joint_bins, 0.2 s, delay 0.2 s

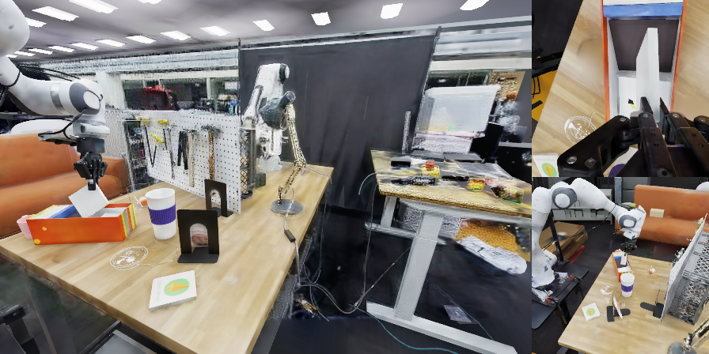R joints 38 32 0 -96 1 114 92, 477 374 170, -21 -15 -97, 80 54 -26, 11. Camera 143 -470 444, 84 45 -31, 48 -88 3

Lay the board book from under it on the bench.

128 128 128 128 128 128 128 1
